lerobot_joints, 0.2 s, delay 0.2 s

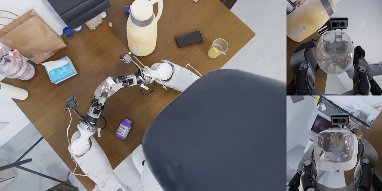R joints -77 -71 65 -92 5 -27 39, 413 26 242, 37 91 21, 50 0 -87, 71. L joints 82 -81 -87 -88 -9 -34 -63, 412 65 241, 37 -90 21, -50 0 87, 65. Camera 190 35 970, 13 -12 -98, -67 -75 0
{"right_j1.pos": -76.6, "right_j2.pos": -70.6, "right_j3.pos": 65.3, "right_j4.pos": -92.4, "right_j5.pos": 5.2, "right_j6.pos": -27.2, "right_j7.pos": 38.8, "right_grip.pos": 59, "left_j1.pos": 82.2, "left_j2.pos": -81.0, "left_j3.pos": -87.2, "left_j4.pos": -88.2, "left_j5.pos": -9.5, "left_j6.pos": -34.2, "left_j7.pos": -62.6, "left_grip.pos": 54}

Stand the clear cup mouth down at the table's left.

{"right_j1.pos": -76.6, "right_j2.pos": -70.7, "right_j3.pos": 65.3, "right_j4.pos": -92.6, "right_j5.pos": 5.2, "right_j6.pos": -27.2, "right_j7.pos": 38.9, "right_grip.pos": 57, "left_j1.pos": 82.4, "left_j2.pos": -81.1, "left_j3.pos": -87.1, "left_j4.pos": -89.0, "left_j5.pos": -9.1, "left_j6.pos": -33.9, "left_j7.pos": -62.4, "left_grip.pos": 52}
